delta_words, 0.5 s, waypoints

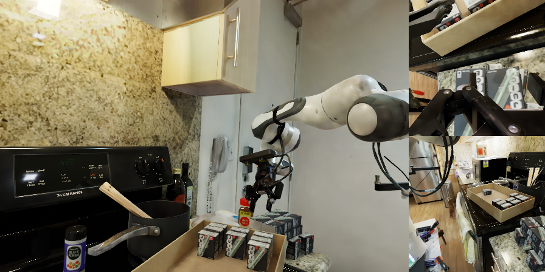R 198 236 830, -26 75 -60, -67 30 68, 64. Camera 325, 0 0 100, 100 -5 0

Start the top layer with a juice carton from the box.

R left 67 up 65 near 55 tipaway 21 ccw 8 tipright 12 close 1
